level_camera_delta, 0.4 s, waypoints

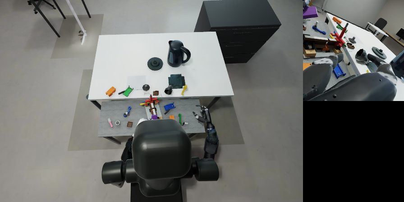R 299 943 341, -86 12 50, 38 -50 77, 44, tips -1 95 168, -4 159 182, -10 98 117, -31 99 119, -48 100 120. L 6 978 254, 81 52 28, 8 -56 82, 15, tips -7 114 157, -7 157 166, 8 110 110, 33 113 109, 41 114 111. Camera 1092, -1 92 40, 100 2 0

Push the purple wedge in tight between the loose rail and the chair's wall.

R575493484508533508507t500500500i500499500 L500523478469492472485t500500500i500500500
